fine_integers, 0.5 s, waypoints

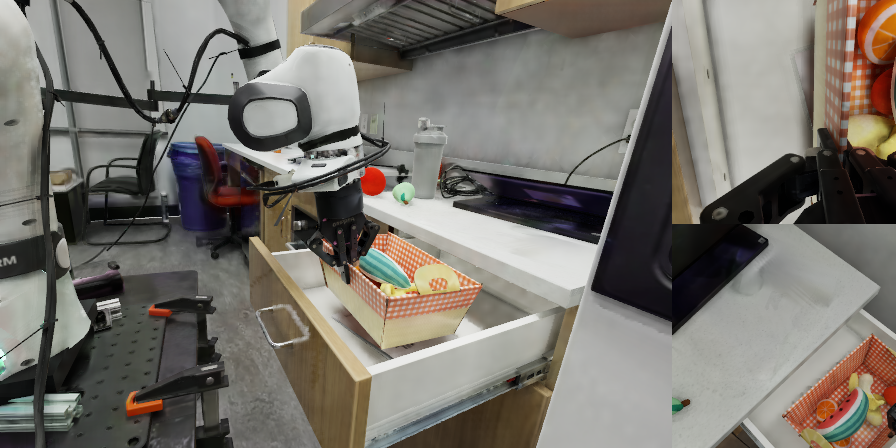R 438 -1 157, 19 1 -98, 98 5 19, 6. Camera 213 -466 396, 38 88 -28, 93 -38 6
43797,-129,15688,20740,21740,2079,589

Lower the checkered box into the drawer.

44007,-599,12780,20549,21755,2188,0
